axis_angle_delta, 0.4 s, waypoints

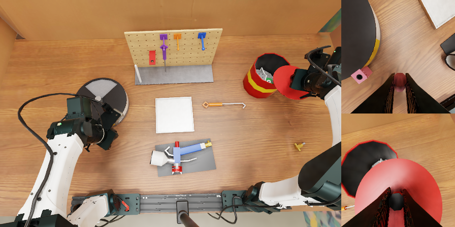R 411 -431 171, 58 -11 -81, -23 -97 -3, 21. L 240 242 100, 19 -22 -96, -55 -83 8, 18. Camera 68 26 801, 34 0 -94, -3 -100 -1

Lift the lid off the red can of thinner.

right position: -5.0 -5.3 0.1; rotation: -0.28 -0.40 -0.87 6.3; gripper: 0.0
left position: 0.2 -0.5 -1.4; rotation: 0.58 0.74 0.35 16.4; gripper: 0.0
